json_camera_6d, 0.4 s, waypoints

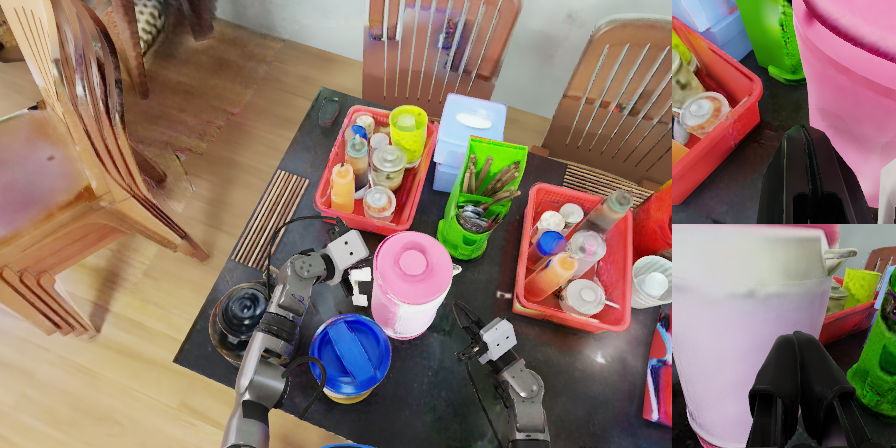R 217 147 919, -57 -73 37, 81 -55 17, 0. L 63 57 958, 77 -17 61, 42 86 -28, 0. Camera 1079, -1 -44 -90
{"right": {"position": [0.217, 0.147, 0.919], "rotation": [-0.080, -0.397, -0.914, 0.815, -0.555, 0.169], "gripper": 0.000}, "left": {"position": [0.063, 0.057, 0.958], "rotation": [0.481, -0.475, -0.737, 0.419, 0.863, -0.283], "gripper": 0.000}}

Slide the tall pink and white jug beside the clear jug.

{"right": {"position": [0.214, 0.144, 0.916], "rotation": [-0.078, -0.386, -0.919, 0.812, -0.560, 0.166], "gripper": 0.000}, "left": {"position": [0.062, 0.054, 0.956], "rotation": [0.474, -0.472, -0.743, 0.420, 0.863, -0.280], "gripper": 0.000}}
